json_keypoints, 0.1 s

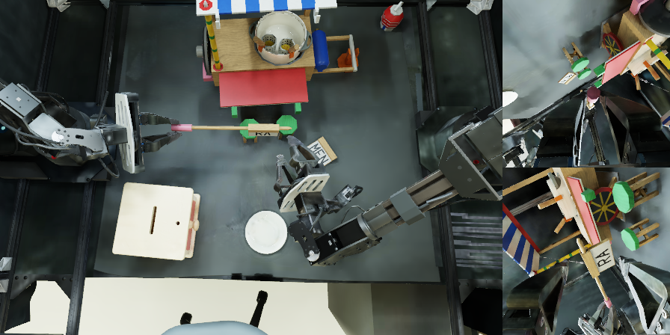R -49 -36 157, 94 21 -28, -33 28 -90, 59. L -7 192 163, 36 -70 -61, 87 1 50, 14. Camera -239 26 818, 22 1 -97, 2 -100 -1
{"right": {"points": [-160.9, -61.5, 190.6, -35.6, -46.7, 192.4, -61.8, -24.7, 121.6]}, "left": {"points": [-50.5, 276.6, 236.4, 7.3, 192.4, 171.3, -21.7, 192.1, 154.5]}}

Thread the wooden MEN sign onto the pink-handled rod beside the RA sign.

{"right": {"points": [-156.6, -83.4, 192.0, -31.2, -74.6, 179.1, -65.3, -42.5, 114.7]}, "left": {"points": [-50.6, 276.5, 236.5, 1.4, 192.4, 167.9, -15.9, 192.2, 157.9]}}
